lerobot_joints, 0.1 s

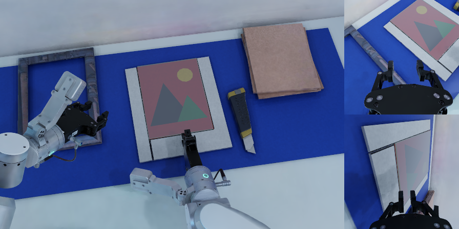R joints 26 10 -59 -91 -68 54 37, 516 8 48, 85 8 -52, 52 2 85, 12. L joints -29 43 23 -93 -32 44 -29, 564 208 133, 65 -50 -58, -61 -79 0, 39. Camera 88 77 1013, 46 -4 -89, -8 -100 0
{"right_j1.pos": 25.7, "right_j2.pos": 10.3, "right_j3.pos": -59.0, "right_j4.pos": -91.0, "right_j5.pos": -67.6, "right_j6.pos": 53.5, "right_j7.pos": 36.9, "right_grip.pos": 17, "left_j1.pos": -28.9, "left_j2.pos": 42.7, "left_j3.pos": 23.2, "left_j4.pos": -93.0, "left_j5.pos": -31.7, "left_j6.pos": 44.5, "left_j7.pos": -28.7, "left_grip.pos": 56}

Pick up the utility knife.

{"right_j1.pos": 20.8, "right_j2.pos": 9.4, "right_j3.pos": -52.0, "right_j4.pos": -93.4, "right_j5.pos": -61.4, "right_j6.pos": 53.2, "right_j7.pos": 30.3, "right_grip.pos": 28, "left_j1.pos": -28.9, "left_j2.pos": 42.7, "left_j3.pos": 23.2, "left_j4.pos": -93.0, "left_j5.pos": -31.7, "left_j6.pos": 44.5, "left_j7.pos": -28.7, "left_grip.pos": 56}
